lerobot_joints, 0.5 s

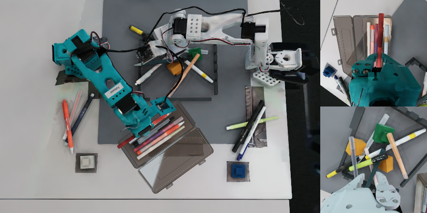R joints 4 14 -11 79 124, 0 10 77, 1 15 -99, -86 -50 -8, 19. L joints 55 10 -7 72 0, -198 55 84, -21 -15 -97, 75 61 -26, 8. Camera -255 -14 863, 15 5 -99, 6 -100 -4
{"right_j1.pos": 4.3, "right_j2.pos": 13.5, "right_j3.pos": -11.2, "right_j4.pos": 79.4, "right_j5.pos": 124.0, "right_grip.pos": 16, "left_j1.pos": 55.2, "left_j2.pos": 9.6, "left_j3.pos": -6.8, "left_j4.pos": 71.7, "left_j5.pos": -0.5, "left_grip.pos": 7}

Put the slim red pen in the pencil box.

{"right_j1.pos": 11.7, "right_j2.pos": 21.5, "right_j3.pos": -23.4, "right_j4.pos": 87.9, "right_j5.pos": 129.2, "right_grip.pos": 17, "left_j1.pos": 49.6, "left_j2.pos": 31.0, "left_j3.pos": -19.5, "left_j4.pos": 63.4, "left_j5.pos": -6.4, "left_grip.pos": 0}
